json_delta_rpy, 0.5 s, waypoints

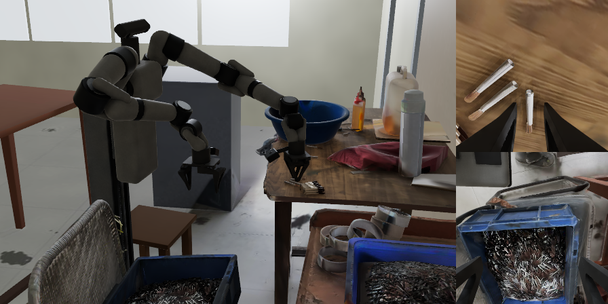R 314 -181 40, 4 0 -100, 100 1 4, 89. L 558 66 13, 3 3 -100, -55 84 1, 25. Camera 891 -1605 719, -31 89 -34, 94 33 0

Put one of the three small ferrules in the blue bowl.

{"right": {"rotation": {"roll": 0.1, "pitch": 0.0, "yaw": 0.1}}, "left": {"position": {"x": -0.4, "y": -1.1, "z": -0.6}, "rotation": {"roll": -0.1, "pitch": -0.3, "yaw": -0.2}, "grip": 0.00}}
